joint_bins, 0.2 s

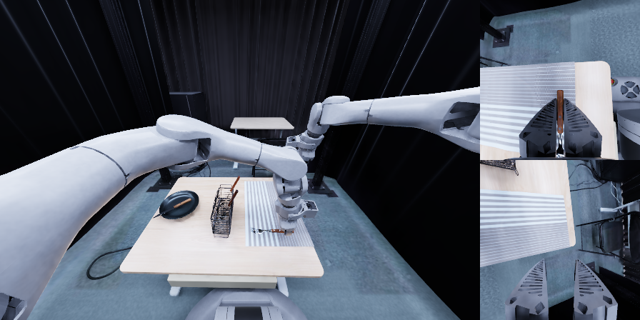R joints 60 -51 -113 -93 23 -46 55, 665 -286 218, 36 -2 -93, 92 -15 36, 73. L joints -43 -3 105 -91 -93 65 11, 399 -178 56, 18 -18 -97, -98 1 -18, 15. Base. Camera 37 25 626, 87 0 -50, 0 -100 0

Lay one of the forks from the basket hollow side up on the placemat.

128 128 128 128 128 128 128 158 128 128 128 128 128 129 128 0 128 128 128
